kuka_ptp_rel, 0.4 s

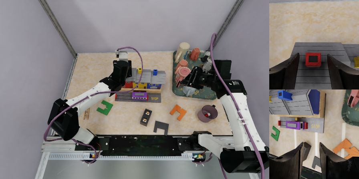R joints 0 62 67 -49 -23 22, 282 -227 247, 65 40 -64, -1 -84 -54, 28. L joints -36 88 64 0 -30 -13, 417 108 208, 93 -5 -35, -5 -100 1, 50. Camera -110 21 863, 50 3 -87, 0 -100 -3

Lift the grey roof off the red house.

R: PTP_REL {A1 0.01, A2 0.14, A3 0.00, A4 -0.17, A5 0.12, A6 0.02}
R: GRIP(27.9)
L: PTP_REL {A1 0.02, A2 -0.09, A3 -0.10, A4 0.08, A5 0.12, A6 -0.22}
L: GRIP(50.2)
